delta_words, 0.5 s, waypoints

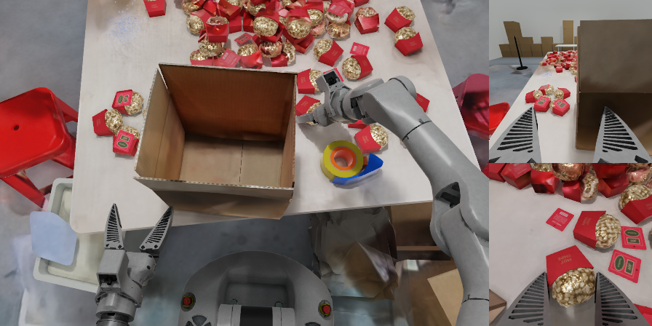R 188 958 531, -21 89 41, 89 1 46, 85. L -251 786 189, 2 35 94, 100 1 -3, 119. Camera 979, -2 93 36, 100 2 0

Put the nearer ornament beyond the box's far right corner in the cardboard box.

R right 8 up 107 near 14 tipaway 0 close 37
